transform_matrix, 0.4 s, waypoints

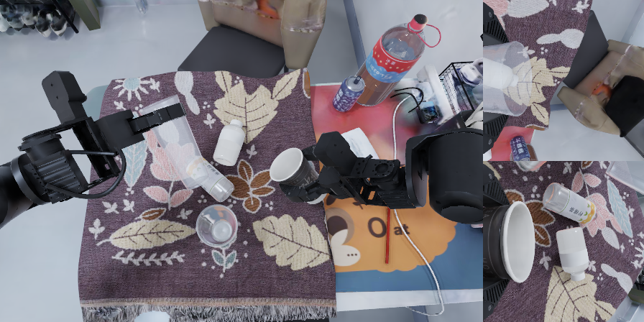R 378 -96 124, 33 52 -79, 84 -55 -2, 85. L 478 172 253, 59 -44 -68, 0 -84 54, 79. Camera 188 37 761, 33 -2 -94, -6 -100 0
right matrix: 0.442 0.836 0.326 0.378 0.653 -0.549 0.521 -0.096 0.614 -0.018 -0.789 0.124; gripper: 0.085
left matrix: 0.810 -0.003 0.586 0.478 0.313 -0.844 -0.436 0.172 0.496 0.536 -0.683 0.253; gripper: 0.079

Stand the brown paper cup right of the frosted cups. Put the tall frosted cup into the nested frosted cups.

right matrix: 0.330 0.846 0.418 0.344 0.489 -0.532 0.691 -0.082 0.807 -0.023 -0.590 0.129; gripper: 0.071
left matrix: 0.667 -0.434 0.606 0.405 0.100 -0.754 -0.649 0.134 0.739 0.493 -0.459 0.320; gripper: 0.064
